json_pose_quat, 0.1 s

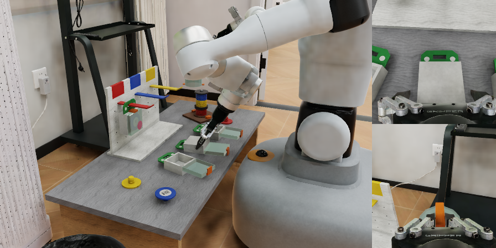R 572 -316 546, 84 20 -50, 24 -97 1, 16. L 411 22 291, 49 2 -87, 5 -100 0, 101. Camera -23 1165 877, 36 -85 -38, -92 -39 0
{"right": {"position": [0.572, -0.316, 0.546], "rotation": [0.055, -0.860, -0.107, -0.496], "gripper": 0.016}, "left": {"position": [0.411, 0.022, 0.291], "rotation": [0.006, -0.966, -0.024, -0.256], "gripper": 0.101}}

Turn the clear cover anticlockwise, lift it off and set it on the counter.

{"right": {"position": [0.623, -0.342, 0.540], "rotation": [0.048, -0.853, -0.084, -0.513], "gripper": 0.002}, "left": {"position": [0.413, 0.022, 0.293], "rotation": [0.007, -0.965, -0.020, -0.260]}}
